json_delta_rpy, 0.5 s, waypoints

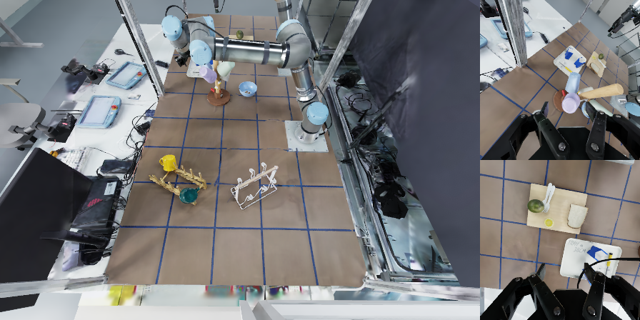R 633 -583 305, -1 1 -100, -17 99 1, 83. L 705 164 381, 0 -59 -81, -77 -51 38, 80. Camera 447 1137 1015, -2 -49 -87, -100 -1 3

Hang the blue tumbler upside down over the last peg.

{"right": {"position": {"x": 0.1, "y": 0.1, "z": -0.1}, "rotation": {"roll": 0.0, "pitch": -0.1, "yaw": 0.0}, "grip": 0.96}, "left": {"position": {"x": -5.5, "y": 67.4, "z": 20.5}, "rotation": {"roll": 0.0, "pitch": -0.1, "yaw": 4.6}}}
